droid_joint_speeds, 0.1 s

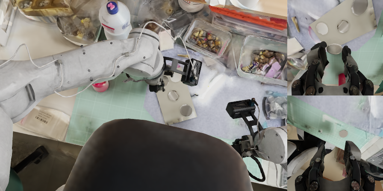R joints -39 -14 17 -123 -4 21 62, 257 -239 91, -2 25 -97, 38 -89 -24, 44. L joints 22 -72 -6 -78 35 -31 -61, 409 0 70, 2 -27 -96, -100 2 -2, 32. Camera 150 4 1100, 19 4 -98, 20 -98 0

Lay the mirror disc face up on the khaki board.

[0.10, -0.28, -0.25, -0.11, -0.73, 0.56, 0.40, 0.64, -0.13, -0.51, 0.15, 0.47, -0.19, 0.12, -0.60, 0.85]
